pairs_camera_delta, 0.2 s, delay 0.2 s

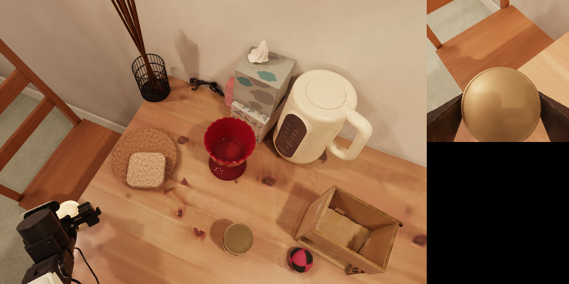R -364 184 723, -34 -22 92, 88 -43 22, 67. Camera 784, -1 -45 -89

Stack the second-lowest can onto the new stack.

position x=-1 y=-7 z=-17 rotation rx=+0.2 ry=-0.1 rz=-0.4 grip=-14
